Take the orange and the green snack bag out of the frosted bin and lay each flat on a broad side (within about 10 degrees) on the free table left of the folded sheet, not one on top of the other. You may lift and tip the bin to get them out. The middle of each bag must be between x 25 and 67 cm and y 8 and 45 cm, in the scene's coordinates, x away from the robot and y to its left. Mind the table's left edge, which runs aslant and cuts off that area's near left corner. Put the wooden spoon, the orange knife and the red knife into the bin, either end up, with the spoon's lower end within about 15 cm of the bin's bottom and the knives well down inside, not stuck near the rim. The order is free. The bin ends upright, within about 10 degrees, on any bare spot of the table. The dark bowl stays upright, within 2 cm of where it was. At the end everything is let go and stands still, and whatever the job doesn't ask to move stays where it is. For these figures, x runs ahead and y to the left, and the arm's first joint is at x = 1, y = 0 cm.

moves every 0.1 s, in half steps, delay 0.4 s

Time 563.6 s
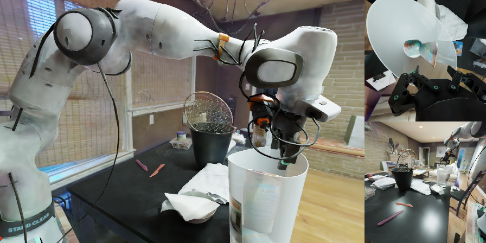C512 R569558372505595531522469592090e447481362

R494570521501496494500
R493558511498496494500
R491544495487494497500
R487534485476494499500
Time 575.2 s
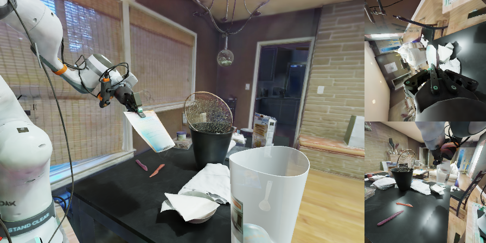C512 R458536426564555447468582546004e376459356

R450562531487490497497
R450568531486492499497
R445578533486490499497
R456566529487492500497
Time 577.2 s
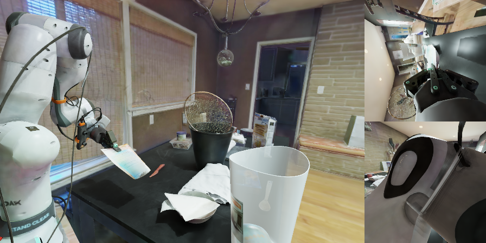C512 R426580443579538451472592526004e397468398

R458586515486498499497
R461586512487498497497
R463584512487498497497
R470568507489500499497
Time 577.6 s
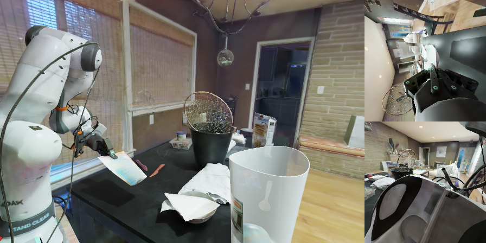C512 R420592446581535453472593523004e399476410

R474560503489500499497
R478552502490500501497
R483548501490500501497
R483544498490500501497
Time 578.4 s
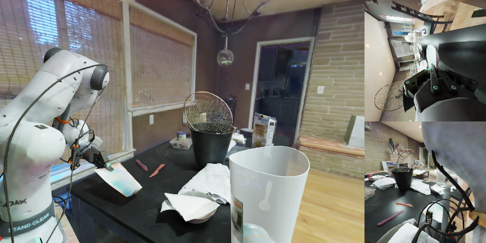C512 R414608449582532453473595519004e399490424

R489532493493500501497
R489530493493500501497
R489524493493500501540
R489520493493500501540
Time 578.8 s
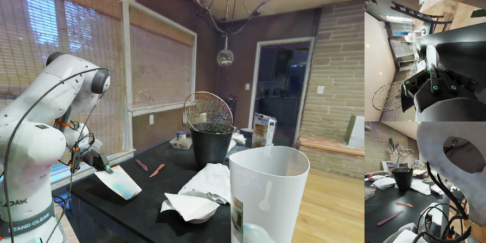C512 R414611449582532453474595519004e399493426

R489516493494500502540
R491514492494500502540
R491514492494500502540
R491514492494500502540
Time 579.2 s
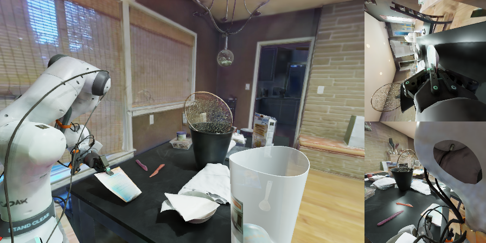C512 R414613450582532452474595519011e399495427

R491514492494500502540
R491514492493500504539
R489514491493498504531
R491514492493498504522
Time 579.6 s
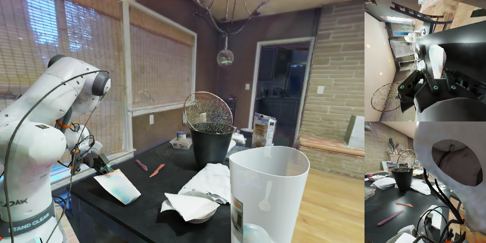C512 R414613450582531452474595519046e399495427

R491514492494500502513
R491512492494500502500
R492512494494500502500
R492512494494500502500
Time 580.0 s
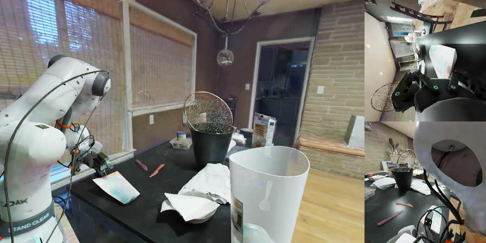C512 R414613450582531452475595518082e399495427

R492512494494500502500
R492512494494500502500
R492512494494500502500
R492510494494500502500
R493508495495500504500
R496504495
hold
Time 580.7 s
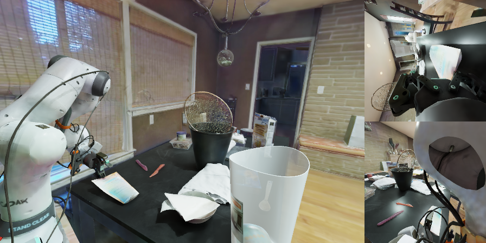C512 R413614449582531452475595518091e399496428

hold
hold
R496502501503502510500
R493506504507502518500
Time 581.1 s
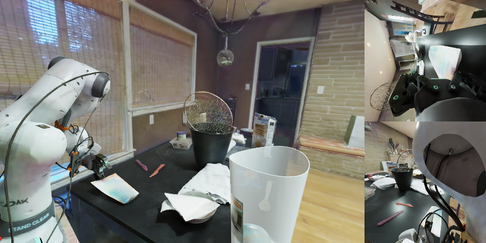C512 R413615449583530453474595516091e398497429

R488510505514502530500
R487510506521502537500
R486502502526500543500
R486494499526498546500
R482470497524494545500
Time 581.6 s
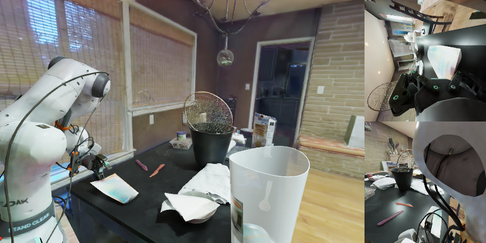C512 R412617450581534453471594517091e399496428

R479450497522488542500
R485420489517482536500
R495400481512476529500
R523388459508472525500
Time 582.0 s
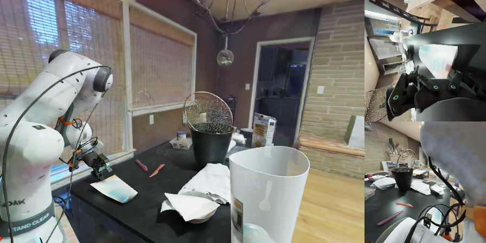C512 R409620453572554457453584527091e403489422

R548384442507472520500
R581388419506472516500
R607392400505472512500
R593420415505478503500
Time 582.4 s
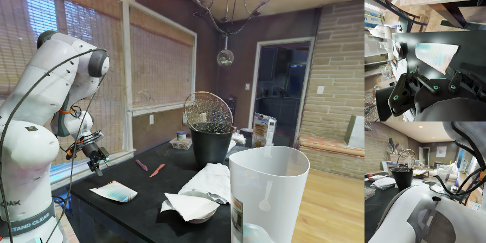C512 R405610455561571466434570527091e402474405

R599422409508478501500
R602424407508478504500
R614418399506476508500
R619410396508476509500
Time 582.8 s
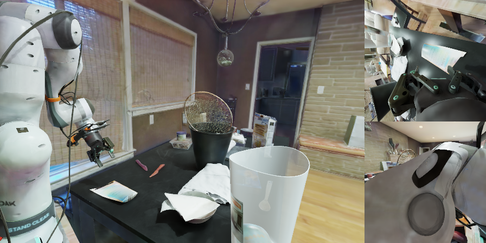C512 R412598449556578472424562519091e392462384

R614408394509474511500
R607412395509474511500
R601416397509472511500
R598420399509472514500
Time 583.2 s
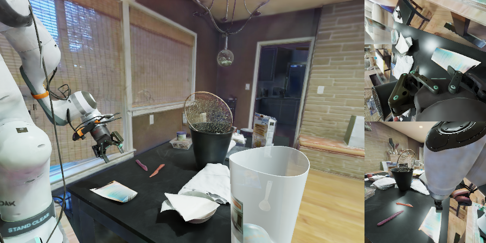C512 R427587438554581477419557512091e375460361

R585434411507474512500
R572446421508478509500
R567454428504480505500
R551470442501486502500e479532453
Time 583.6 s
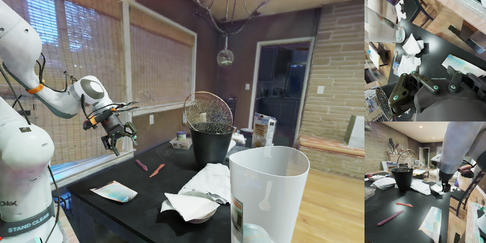C512 R444573425550585484414551503091e365465338

R554474439498488501465e485526463
R560476437497488503465
R567470434498486504468
R557472444497490503477
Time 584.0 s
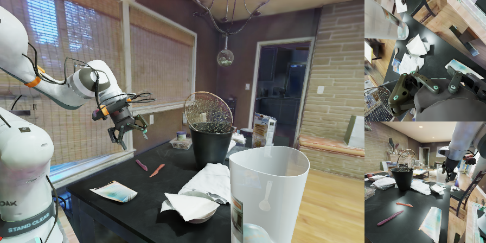C512 R455563415544589493410544495091e362471325

R561470441497490503487
R565470438497490503500
R574470433497488505500
R561476441495492504500
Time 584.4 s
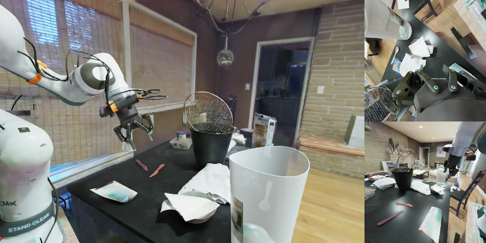C512 R463559408541591497409541489064e361474321

R563476442495490504500
R568478441495490504500e524490501
R578476435495488507500e531486503
R566482445494490505500
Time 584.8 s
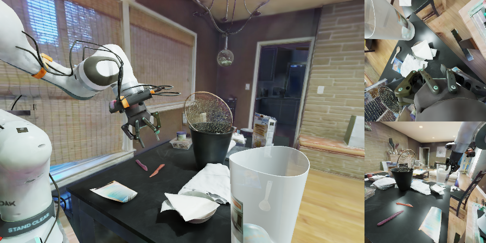C512 R471555401538592500409538484056e362474319

R566480448494490505500
R569480448492488506500
R576478444494486508500
R564482455495490507500
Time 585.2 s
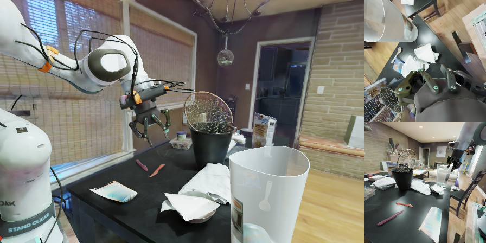C512 R480551393535594503409535479056e364474317

R566480455495490507500
R566478455495488509500
R573476450496486511500
R560480460498490510500
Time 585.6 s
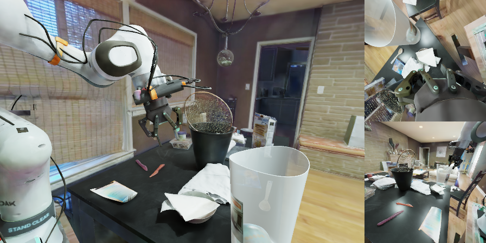C512 R489548385531595504409531473056e368473318

R565482459498490510500
R568482456498488510500
R575480450498486510500
R560484460496490508500
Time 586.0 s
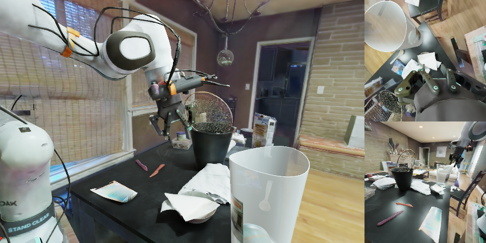C512 R498545377527596505410528467056e374471318

R565488459496490508500
R568492456496490508500
R577494449496490508500
R563496457496492508500
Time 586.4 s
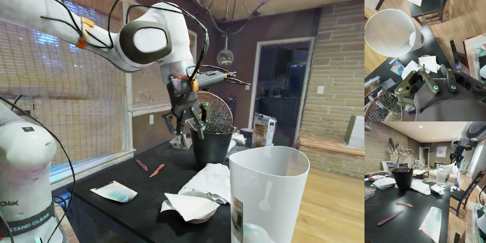C512 R507542370523597507411524461056e381469320

R562498459495494507500
R559500461495494507500
R557502462497494505500
R553502464497494505500
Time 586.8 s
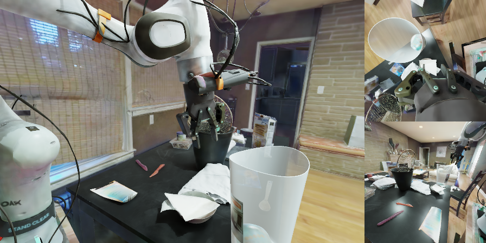C512 R516541363519598508413521456056e388467322

R539498475495496504500
R532498479
R527498483497498503500
R526500484
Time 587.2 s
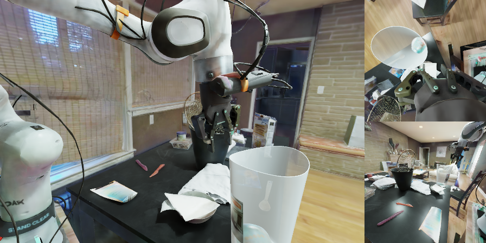C512 R523542357516598509414518453056e396465326

R523500484
R521500485498500504500
R518500485
R518500485
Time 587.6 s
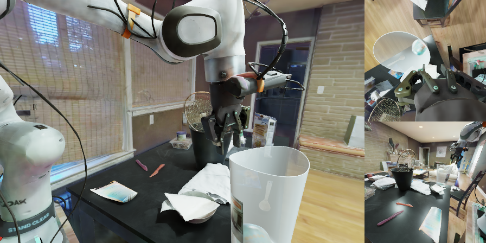C512 R528542354515599508415517451056e400464329

R515500487498498501500
R511500491
R506498495
R503498497
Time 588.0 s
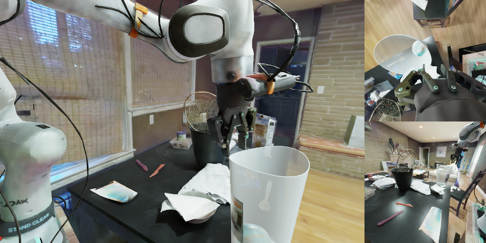C512 R531543352514599508415516450056e403464331

hold
hold
hold
R501518504498506501500
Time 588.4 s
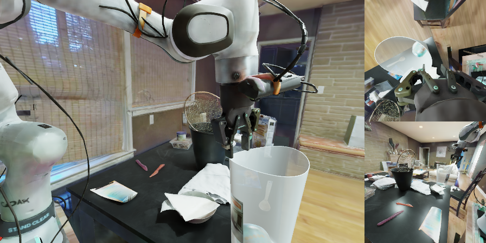C512 R532543351514599508415516449056e404464332

R501534507498510501500
R502556512498512501500
R504568515499514498500
R506562513499512498500
R506558510500510497500
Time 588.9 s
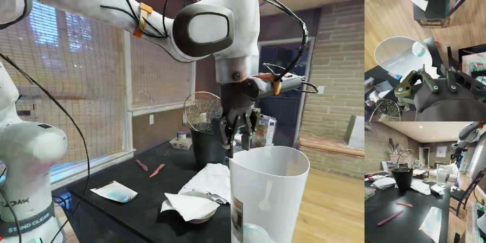C512 R532543351513599508415515450056e405464333

R508550509500508497500
R509546508502506496500
R508542509502506496500
R506538508502506496500
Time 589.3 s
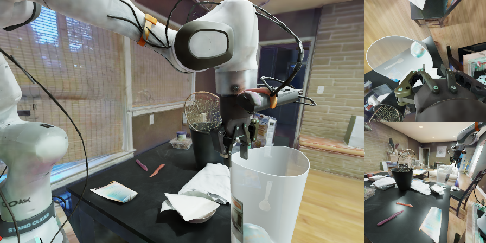C512 R532550352511599507413513452056e407463335

R505536509502504496500
R505536509
R505536509
R504534507
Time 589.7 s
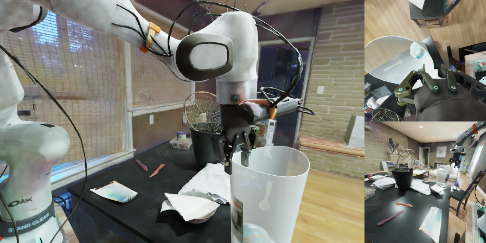C512 R533555353512599506413513453056e408463337

R502528509502504496460
R501522507502504496460
R501518507500504497460
R501516507500504497460
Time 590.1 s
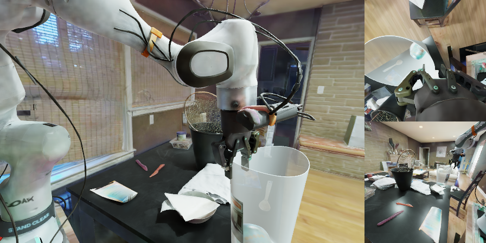C512 R534558353512599506413514453056e410463337

R501516507500504497467
R501514507500504497476
R501514507503504497485
R499514506503504497494
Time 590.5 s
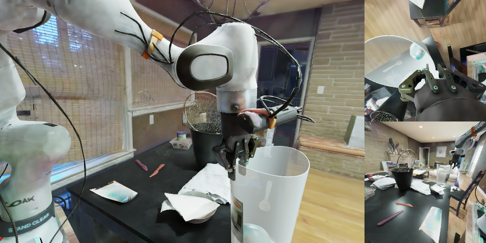C512 R534559353512599506413514453029e410463337

R499516506502504499494
R499514506502504499494
R498514507
R498514507
